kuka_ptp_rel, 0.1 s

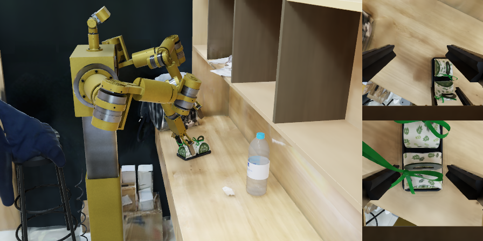R joints -18 105 7 -65 47 85 66, 367 53 29, 36 18 -91, 46 -89 1, 84. L joints -16 87 13 -102 -85 98 -139, 434 188 168, 43 21 -88, 45 -89 1, 90. Camera 81 -1767 868, 13 93 -34, 99 -14 0

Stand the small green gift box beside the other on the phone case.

R: PTP_REL {A1 0.69, A2 -0.24, A3 0.32, A4 -1.44, A5 0.59, A6 1.20, A7 0.55}
R: GRIP(91.0)
L: GRIP(91.0)
